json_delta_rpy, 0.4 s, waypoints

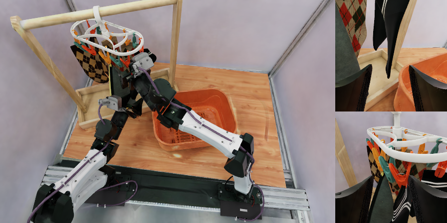R 324 212 450, 70 66 26, 68 -73 0, 57. L 313 201 269, 93 -29 23, -34 -93 17, 61. Camera -118 36 944, 49 2 -87, 8 -100 2

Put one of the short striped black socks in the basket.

{"right": {"position": {"x": 16.9, "y": 2.4, "z": -3.8}, "rotation": {"roll": -1.1, "pitch": 1.0, "yaw": -0.5}}, "left": {"position": {"x": 12.8, "y": -2.8, "z": 27.2}, "rotation": {"roll": -1.0, "pitch": -3.2, "yaw": 0.6}, "grip": 0.70}}
